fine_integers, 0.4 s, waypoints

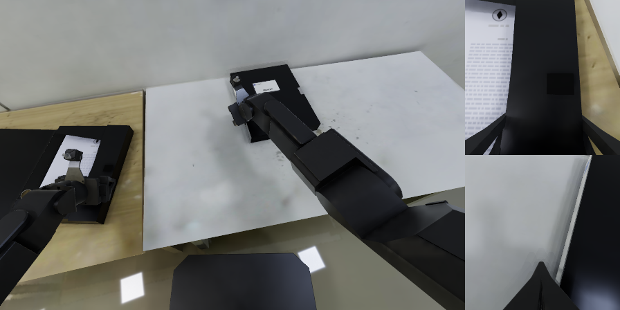R 702 12 32, 56 33 -76, 50 -86 -1, 0. L 454 413 26, 61 0 -79, -3 -100 -2, 72. Base. Camera 216 29 575, 50 0 -86, -2 -100 -1
70209,1206,3223,-26883,-7182,-9839,0,45392,41261,2624,-29598,546,-10171,7215,0,0,0

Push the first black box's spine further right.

72820,-3871,3323,-27655,-5834,-10271,0,47964,36897,2684,-29379,-54,-9960,5811,0,0,0
